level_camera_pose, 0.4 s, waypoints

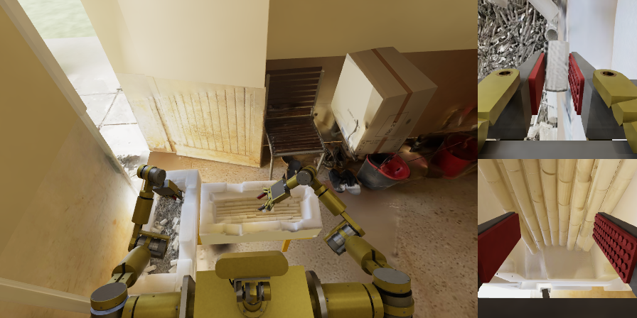R 75 1186 654, -64 77 -2, 4 0 -100, 62. L -371 1162 682, 17 97 19, 98 -18 2, 20. Camera 1328, -2 77 63, 100 3 0
R519796414436577498504500400062 L407791421517597519598482502020

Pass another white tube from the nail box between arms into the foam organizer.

R490768405426568497504500400083 L434762410555583513583444505006
